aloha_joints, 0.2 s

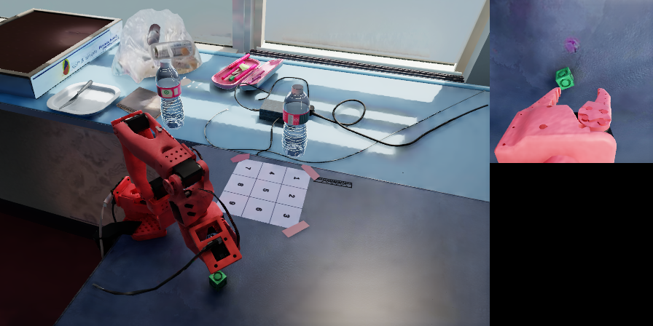R joints 29 -31 42 63 72, 155 -79 61, 25 -14 -96, 75 66 10, 44. Camera 288 -372 529, -22 73 -65, 95 30 1
[0.501, -0.541, 0.734, 1.097, 1.259, 0.38]

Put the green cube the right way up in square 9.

[0.544, -0.455, 0.649, 1.149, 1.347, 0.37]
